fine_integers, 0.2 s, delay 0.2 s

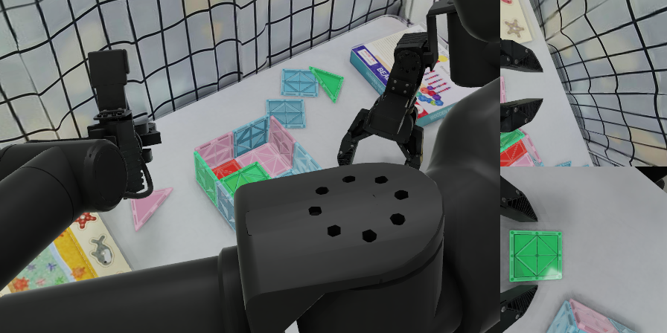R 331 -163 16, -17 30 -94, 86 51 0, 88. L 542 169 160, 69 -32 -64, -42 -91 0, 40. Camera -108 381 872, 53 -36 -77, -56 -83 0
33072,-16255,1630,-14021,-24560,-2515,8780,54220,16852,16026,26312,-5871,12267,4007

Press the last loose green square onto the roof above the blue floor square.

32867,-16226,649,-14016,-24522,-2491,8814,54217,16849,16023,26304,-5880,12255,3984
